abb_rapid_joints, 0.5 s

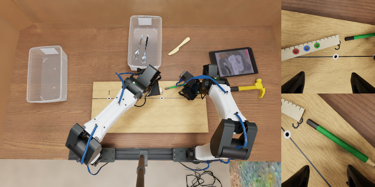R joints -6 102 65 -48 -27 -50, 336 -212 73, 12 44 -89, 71 -66 -23, 49. L joints -39 107 89 -52 7 -49, 322 -40 142, 16 -30 -94, 11 -94 32, 58. Camera 145 0 919, 20 2 -98, 0 -100 -2
T_ROB_R: MoveAbsJ [-5.7,102.3,65.2,-48.1,-26.7,-49.6], vmax, fine, tool0;
T_ROB_R: g_MoveTo 49.1;
T_ROB_L: MoveAbsJ [-38.8,106.7,88.7,-51.7,7.3,-48.6], vmax, fine, tool0;
T_ROB_L: g_MoveTo 57.9;

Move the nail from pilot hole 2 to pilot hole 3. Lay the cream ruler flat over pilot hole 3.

T_ROB_R: MoveAbsJ [12.0,119.0,78.7,-52.9,-48.5,-94.0], vmax, fine, tool0;
T_ROB_R: g_MoveTo 50.1;
T_ROB_L: MoveAbsJ [-33.3,104.7,78.4,-56.1,0.2,-93.3], vmax, fine, tool0;
T_ROB_L: g_MoveTo 57.7;
